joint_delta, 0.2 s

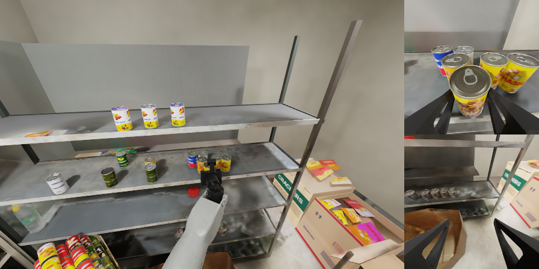R joints 15 -3 -1 62 -3 21 1, 438 -260 -422, 93 -1 -37, -1 -100 2, 89. L joints 20 3 -28 -88 20 25 -38, 750 31 52, 97 11 -21, 11 -99 0, 57. Torso joints -115. Base. Camera 148 62 582, 89 1 -46, 1 -100 0

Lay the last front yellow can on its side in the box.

R500500500500500500500499 L503501500494500502501459
